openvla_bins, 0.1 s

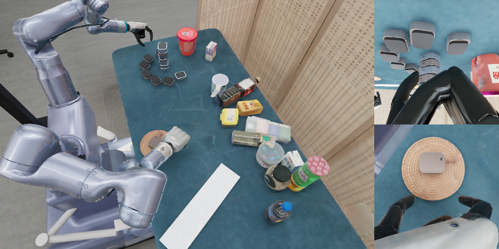R -73 74 918, -32 30 90, 57 -69 43, 68, tips 7 85 130, -2 141 145, -13 80 91, -31 83 85, -46 81 73. L -222 -457 1237, 56 72 41, 58 -69 43, 55, tips 14 90 123, 31 136 139, 33 73 86, 42 80 64, 57 79 56. Camera 907, 0 -53 -85

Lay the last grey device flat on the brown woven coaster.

130 129 127 128 128 128 184 128 128 128 128 128 128 128 128 128 128 128 128 128 128 128 128 128 128 128 128 128 153 128 128 128 128 128 128 128 128 128 128 128 128 128 128 128
